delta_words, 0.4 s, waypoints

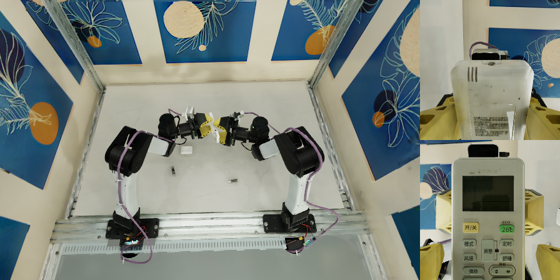R 16 803 532, -98 1 22, 0 100 -2, 76. L -5 804 563, 96 0 27, -1 -100 3, 53. Camera 956, -1 86 51, 100 1 0

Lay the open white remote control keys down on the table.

R right 55 down 42 near 47 tipnear 10 ccw 10 tipright 9 open 1 L left 26 down 64 near 21 tipnear 18 tipleft 18 close 41
